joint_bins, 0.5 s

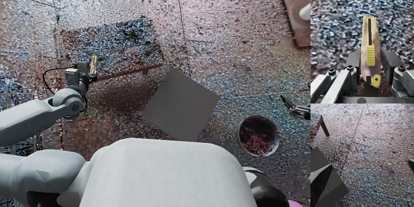R joints -133 50 110 122 51 -33 -51, 307 -449 537, 76 31 -58, 39 -92 2, 101. L joints 34 -5 43 -125 -90 1 -40, 423 327 305, 70 1 -72, 1 -100 0, 26. Camera 109 14 1202, 18 1 -98, 7 -100 0

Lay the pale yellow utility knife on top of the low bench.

128 128 128 128 128 128 128 255 119 111 122 155 130 143 143 0
